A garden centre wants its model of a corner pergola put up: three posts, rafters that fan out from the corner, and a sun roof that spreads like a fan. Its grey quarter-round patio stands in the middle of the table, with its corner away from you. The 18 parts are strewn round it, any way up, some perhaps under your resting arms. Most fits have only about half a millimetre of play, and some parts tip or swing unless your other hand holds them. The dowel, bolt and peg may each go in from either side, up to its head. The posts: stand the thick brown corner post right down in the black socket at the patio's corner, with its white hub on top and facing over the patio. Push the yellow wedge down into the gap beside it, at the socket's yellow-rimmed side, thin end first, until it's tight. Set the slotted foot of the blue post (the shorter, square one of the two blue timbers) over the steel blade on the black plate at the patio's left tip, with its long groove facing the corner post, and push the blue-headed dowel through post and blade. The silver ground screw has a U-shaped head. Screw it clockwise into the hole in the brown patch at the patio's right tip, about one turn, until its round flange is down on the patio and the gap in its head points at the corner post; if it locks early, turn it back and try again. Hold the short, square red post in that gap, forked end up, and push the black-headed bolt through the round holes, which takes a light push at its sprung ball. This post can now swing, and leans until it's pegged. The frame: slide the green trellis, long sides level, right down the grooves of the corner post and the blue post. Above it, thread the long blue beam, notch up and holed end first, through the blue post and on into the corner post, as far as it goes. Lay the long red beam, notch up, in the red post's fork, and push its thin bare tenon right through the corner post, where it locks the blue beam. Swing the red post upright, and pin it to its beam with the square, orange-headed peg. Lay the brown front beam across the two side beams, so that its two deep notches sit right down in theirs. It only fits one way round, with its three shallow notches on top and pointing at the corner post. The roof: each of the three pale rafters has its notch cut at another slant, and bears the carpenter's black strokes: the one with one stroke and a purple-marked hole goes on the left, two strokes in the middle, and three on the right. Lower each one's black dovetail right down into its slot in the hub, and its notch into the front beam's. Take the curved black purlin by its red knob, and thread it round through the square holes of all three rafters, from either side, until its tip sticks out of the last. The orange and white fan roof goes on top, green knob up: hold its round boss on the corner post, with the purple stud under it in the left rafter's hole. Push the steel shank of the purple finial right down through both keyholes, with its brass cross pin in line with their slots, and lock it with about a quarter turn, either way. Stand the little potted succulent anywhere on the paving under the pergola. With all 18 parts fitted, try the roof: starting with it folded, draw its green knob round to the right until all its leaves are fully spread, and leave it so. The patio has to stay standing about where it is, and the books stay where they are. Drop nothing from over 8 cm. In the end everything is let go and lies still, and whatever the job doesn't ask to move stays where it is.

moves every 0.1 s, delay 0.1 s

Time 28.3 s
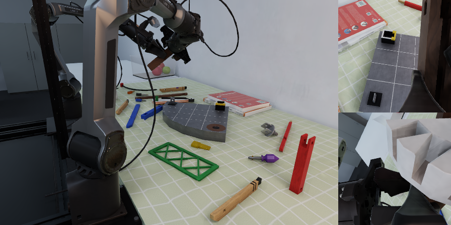C520 R498520470476535591562578486041 L498523466580558484484495402028

L500497500
L500497500
R500500500500500500460 L500497500
R500500500500500500460 L500497500
R500500500500500500473 L500497501
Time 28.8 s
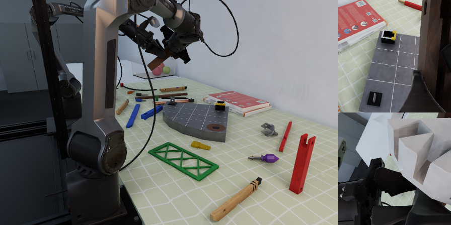C520 R498520470476535591562578487028 L498524466580558483484495402028

R500500500500500500473 L500497501
R500500500500500500473 L500497501
L500497500
L500497500
L500497500
L500497500
L500497500
L500497501
L500497501
L500497501
L500497500
L500497500
L500497500
L500497500
L500497500
L500497501500499499520
L500497501500499499520
L500497501500499500515
L499498500
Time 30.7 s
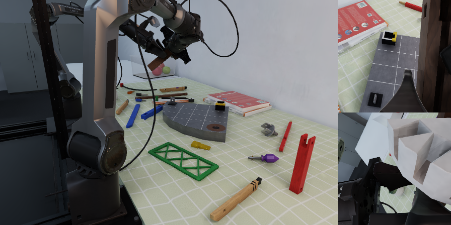C520 R498520470476535591562578486028 L498523466581557484484495401045

R499498499 L489492502
L480486503
L476484503498500501500
L478485503496499502500
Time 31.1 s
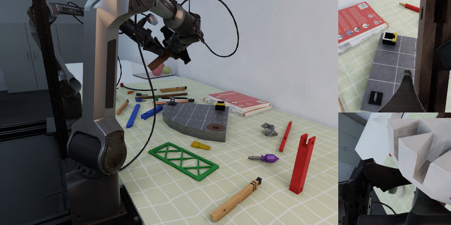C520 R498520470476535591562578486028 L495520467581556484485495401046

R511504502500501494490 L493494502489497504500
R523510505499502488490 L506501500482494505500
R535515508499503483490 L514505500479493506500
R543517509498504480490 L518509501478492507500
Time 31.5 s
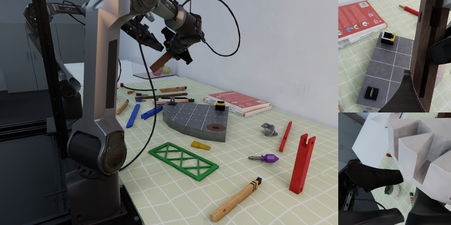C520 R501522471478537590566574486028 L494517468581556482489483402046

R535513507499504483490 L513508500483494506500
R535513505498503483490 L513508500483494505500
R538513506498503481490 L514508501482494505500
R533510504499503484490 L512507501485495505500
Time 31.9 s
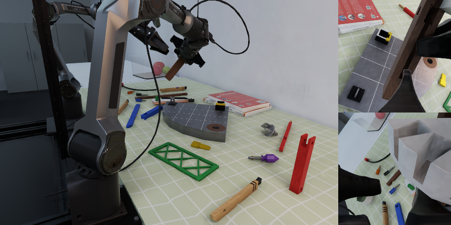C520 R512528474489542590578560482028 L500518469580555478499464407046

R536512503498503483490 L513507502484495505500
R539513503497503482490 L515507502482494505500
R533510503498502485490 L512506502485495504500
R536510502497503483490 L513507502484495505500
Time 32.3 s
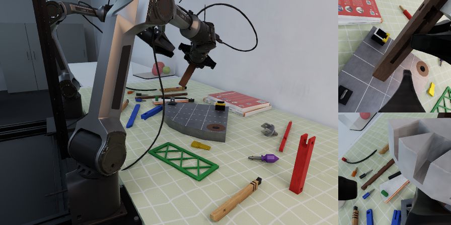C520 R523534475498546589587544479028 L506520471580554475508449414046

R540511501497503481490 L514507503482494505500
R534508501498502484490 L512506502485495504500
R537510499497502483490 L513507503484495504500
R540511499496502482490 L515507505482494504500
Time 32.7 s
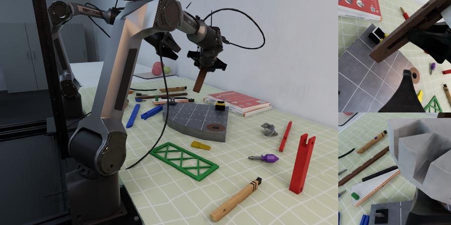C520 R534539476507548587593528476028 L511521474581553473516436425046

R533508499497502484490 L512506504485495504500
R537509497496503483490 L512507505484495504500
R540509497496503481490 L514507506482494504500
R534506497496502485490 L511506504485495503500
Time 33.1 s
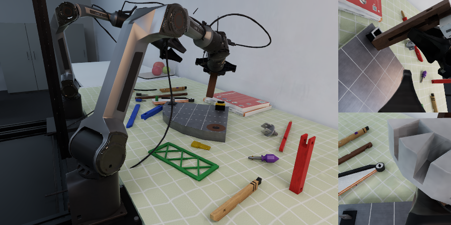C520 R544544475517550585596511475028 L516523477581550471524426438046

R522512497498502491490 L513507505483495503500
R511517498499501496490 L515507508481494503500
R506513499 L517507511480493503500
R504509499 L515507510481493503500
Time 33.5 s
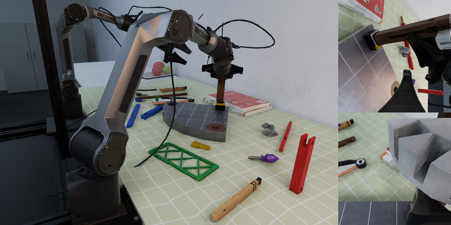C520 R550548475522550584597500474028 L522525482583547470531417454046

R503506498 L512506508484494502500
R503506498 L507503503489498502500
R503506498 L506502502491499501500
R503506498 L505502502492499501500
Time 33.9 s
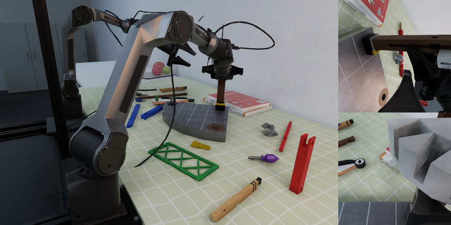C520 R551548475522550584597500475028 L526527486585545471536412470046

R502505498 L505503501491499501500
R502505498 L504503501491499501500
R503506498 L504502502492499501500
R502505498 L505502502492499501500
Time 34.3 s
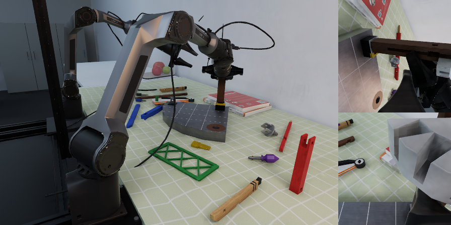C520 R551548475522550584597500474028 L528528488586543471538410479046

R502505498 L504501500493500501500
R503505498 L501500498495501500500
R503506498 L499500496497502500500
R502505498 L499500496498503500500
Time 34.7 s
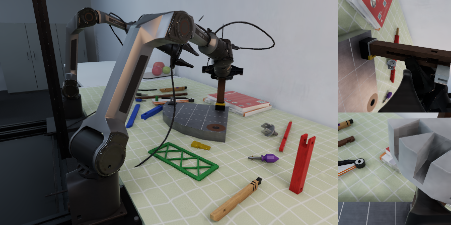C520 R551548475522550584597500474028 L530528490586542472539409484046

R502505498 L499500495498503500500
R503506498 L498500495499503500500
R503505498 L498500495499503500500
R502505498 L498500495499503501500
R502505498 L498500495499503500500
R502505498 L498500495499503500500
R502506498 L498500495499503500500
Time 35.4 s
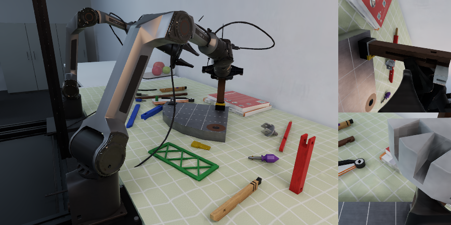C520 R551548475522550584597500474028 L530528490586541472539409486046

R502505498 L498501495499503501500
R502505498 L498500495499503500500
R502505498 L498500495499503500500
R502506498 L498500495499503500500
R502505498 L498501495499503500500
R502505498 L498501495499503500500
R502505498 L498501495500503501500
R502505498 L498501495500503501500
R502505498 L498501495499503501500
R503505498 L498501495499503501500
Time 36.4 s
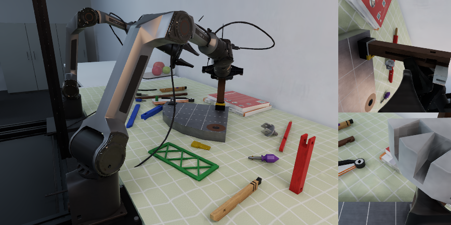C520 R551548475522550584597500474028 L530528490586541472539409486046

R502505498 L498501495499503500500
R502505498 L498501495500503500500
R502505498 L498501495500503500500
R502505498 L498501495499503501500
R502505498 L498501495499503501500
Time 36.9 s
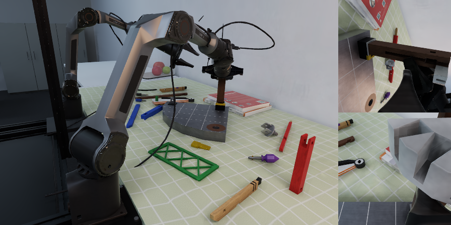C520 R551548475522550584597500474028 L530528490587541472539409486046

R502505498 L498501495499503501500
R502505498 L498501495500503500500
R502504498 L498501495500503500500
R502504498 L498501495500503500500
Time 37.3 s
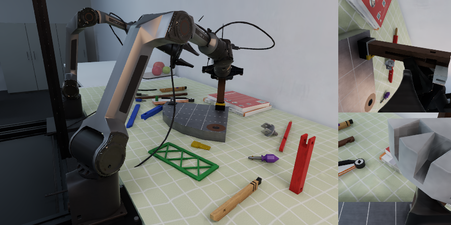C520 R551548475522550584597500474028 L530528490587541472539409486046

R502504498 L498501495499503501500
R502506498 L498501495499503501500
R502508497499500500490 L498501495499503501500
R502507497 L498501495500503500500
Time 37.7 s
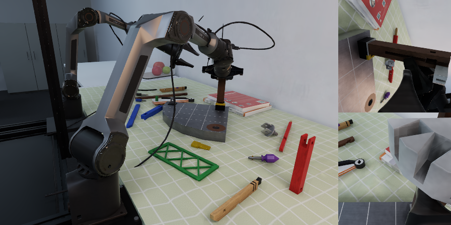C520 R551548475522549584597500474028 L530528490587541472539409486046

R501507497 L498501495500503500500
R501507498 L498501495500503501500
R501507498 L498501495499503501500
R502507498 L498501495499503501500
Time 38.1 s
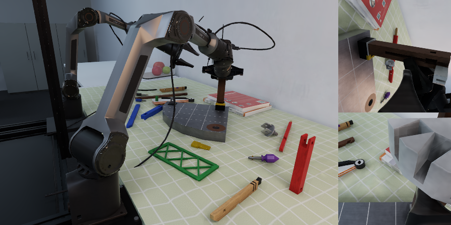C520 R551548475522549584597500474028 L530528490586541472539409486046

R502507498 L498500495500503500500
R501507498 L498501495500503500500
R501507498 L498501495500503500500
R502507498 L498501495500503500500
R502507498 L498501495499503501500
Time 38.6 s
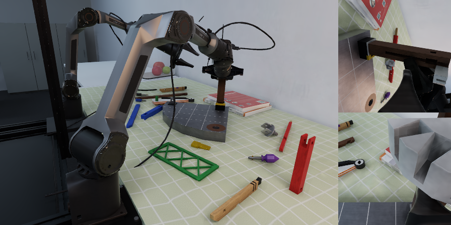C520 R551548475522549584597500474028 L530528490586541472539409486046

R501507498 L498501495499503501500
R502507497 L498501495499503501500
R502507498 L498501495499503500500
R501507498 L498501495500503500500
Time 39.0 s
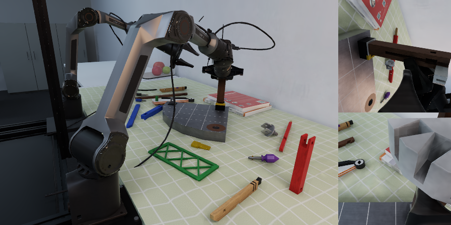C520 R551548475522549584597500474028 L530528490586541472539409486046

R501507498 L498501495500503500500
R502507498 L498501495499503501500
R501507498 L498501495499503501500
R501507498 L498501495499503501500
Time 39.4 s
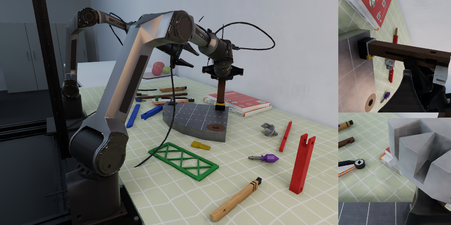C520 R551548475522549584597500474028 L530528490586541472539409486046

R501507498 L498501495500503500500
R501507498 L498500495500503500500
R501507498 L498501495500503500500
R501507498 L498501495499503501500
R501507498 L498501495500503501500
R501507498 L498501495499503501500
R501507498 L498501495499503500500
R501507498 L498500495500503500500
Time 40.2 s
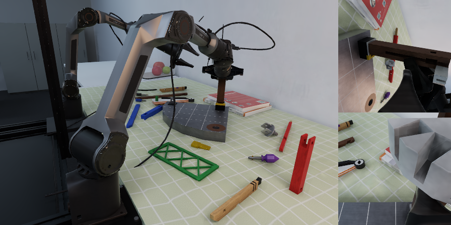C520 R551548475522549584597500474028 L530528490586541472539409486046

R502507498 L498500495500503500500
R501507498 L498501495500503500500
R501506498 L498501495500503500500
R501507498 L498501495500503500500
R501506498 L498501495499503501500
R501505497 L498501495499503501500
R502504497 L498501495499503501500
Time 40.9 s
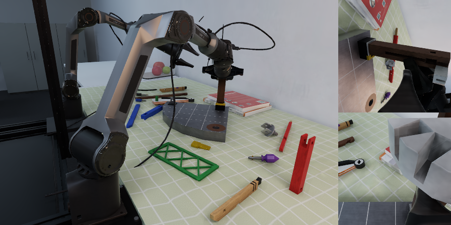C520 R551549475523549584597500474028 L530528490586541472539409486046

R502503498 L498501495499503500500
L498500495499503500500
R500499499 L498501495500503501500
R500499500 L498501495500503501500
R500500501 L498501495499503501500
L498500495499503500500
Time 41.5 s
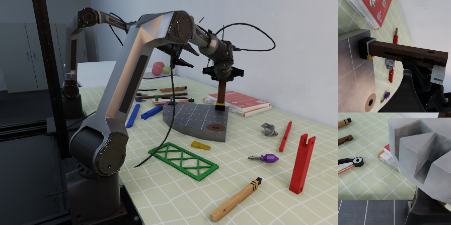C520 R551550474523550584596500473028 L530528490586542472539409486046

L498500495499503500500
L498501495500503500500
L498500495500503500500
L498500495500503500500
R499498500 L498500495499503500500
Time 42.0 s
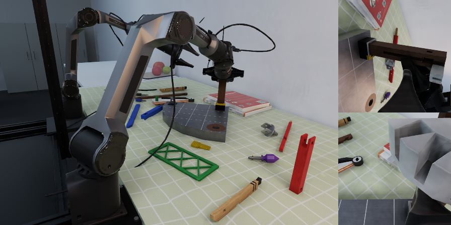C520 R551550474523550583596500473028 L530528490586542472539409486046

R499497500 L498501495499503500500
R499497500 L498501495499503500500
R499497500 L498500495500503501500
R499497500 L498501495500503501500
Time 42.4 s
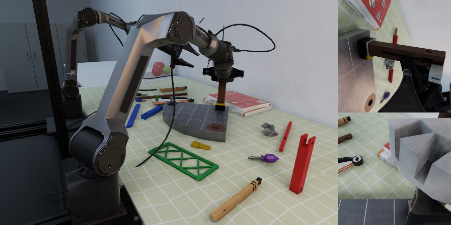C520 R551551474523550583596500473028 L530528490587541472539409486046

R499497500 L498501495499503501500
R499497500 L498500495499503500500
R500498500 L498500495499503500500
R500502500 L498500495500503500500
R500506500 L498501495500503500500
R500510500 L498500495499503500500
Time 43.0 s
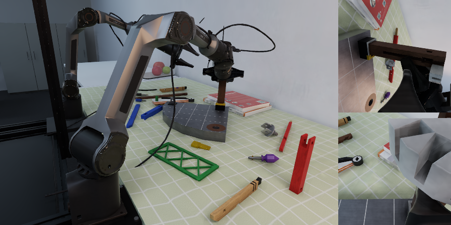C520 R551551474523550583596500474028 L530528490586542472539409486046

R500513500 L498501495499503500500
R500514500 L498500495499503500500
R500514500 L498501495500503501500
R500511500 L498501495500503501500
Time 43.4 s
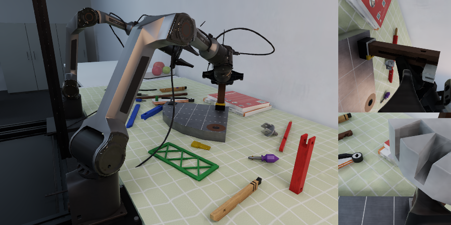C520 R551554474522550584597499475028 L530528490587541472539409486046

R500511501 L498501495499503501500
R500513501 L498501495499503500500
R500514501 L498500495499503500500
R500517501 L498501495500503500500
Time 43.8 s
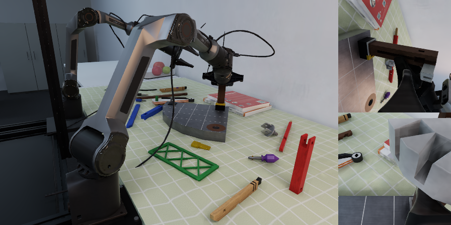C520 R551554474522549584597500475028 L530528490586541472539409486046

R500519501 L498501495500503500500
R500521501497500500490 L498501495500503500500
R500521501497501501490 L498501495499503501500
R500520501497501501490 L498501495499503501500
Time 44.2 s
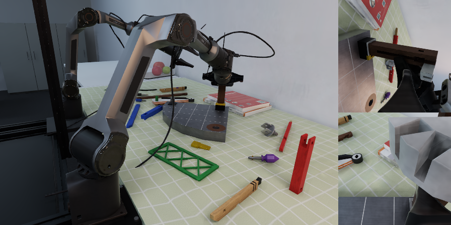C520 R551554474522548585597500475028 L530528490586541472539409485046

R500520501497501501490 L498501495499503501500
R500519501497501501490 L498501496
R499514501 L498501496
R499512500 L499501496
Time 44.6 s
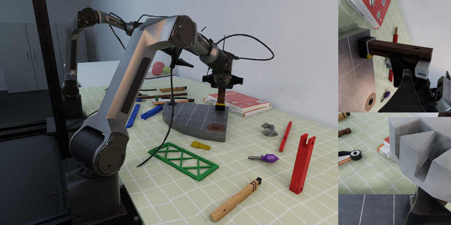C520 R551557475522549584597500474028 L530528490586541471539409486046

R499511500 L499501497
R499511500 L499501497
R499511500 L499500497
R499510500 L498500497
R499510500 L498501497
R499510500 L499501497
R499510500 L499501497
R499510500 L498501497
R499510500 L498501497
R499509500 L499501497
R499509500 L499501497
R499509500 L498501497
R499508500 L498501497
R499508500 L499501497
R499508500 L499501497
R499508500 L498501497
R499508500 L498501497
R499508500 L499501497
R499507500 L499501497
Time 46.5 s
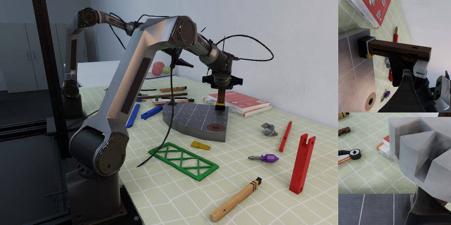C520 R551558475523550584597500474028 L530528490586541471539409486046

R499506500 L498501497
R499505500 L498501497
R499505500 L499501497
R499505499 L499501497
R499505499 L498501497
R499504500 L498501497
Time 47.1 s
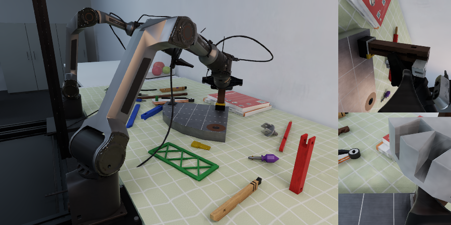C520 R551558475523550583596500473028 L530528490586541471539409486046

R499504500 L499501497
R499504499 L499501497
R499504499 L498501497
R499504500 L498501497
R499503499 L499501497
R499503499 L499501497
R499504499 L498501497
R499504499 L498501497
R498503500 L499501497
R498502500500499500490 L499501497
R497502500 L498501497
R496502500501499500490 L498501497
R497502501 L499501497
